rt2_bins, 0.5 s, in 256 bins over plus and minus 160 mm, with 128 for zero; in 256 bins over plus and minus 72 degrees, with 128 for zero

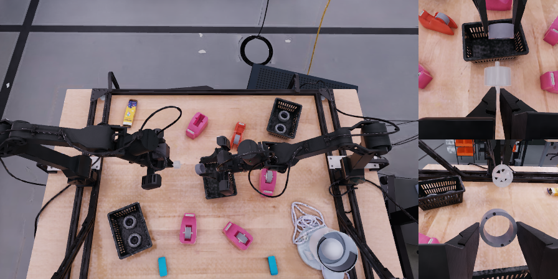R -8 52 154, -2 92 -40, 100 3 2, 34. L -1 157 173, 0 -64 -77, -100 0 0, 3. Camera -302 61 1060, 40 -3 -92, -1 -100 3

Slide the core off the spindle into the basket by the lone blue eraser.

0 123 111 112 93 126 131 255 128 128 128 128 128 128 255
